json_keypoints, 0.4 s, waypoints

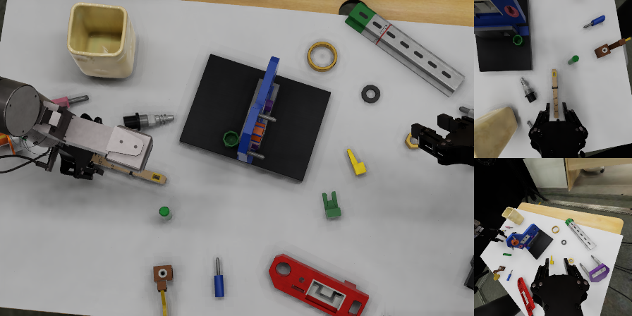R 403 -233 173, 45 55 -70, 46 -82 -35, 37. L 346 213 42, -5 -28 -96, -98 22 -1, 31. Camera 149 -7 1087, 20 2 -98, 10 -99 0
{"right": {"points": [348.9, -299.9, 256.8, 390.2, -210.0, 183.1, 416.7, -256.8, 163.2]}, "left": {"points": [352.0, 247.5, 157.4, 320.7, 218.9, 42.3, 370.6, 207.9, 42.7]}}

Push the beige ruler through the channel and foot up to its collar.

{"right": {"points": [349.0, -299.9, 256.8, 390.0, -209.7, 183.2, 416.8, -256.9, 163.1]}, "left": {"points": [350.9, 239.3, 129.3, 318.8, 211.7, 14.1, 369.7, 200.6, 14.3]}}
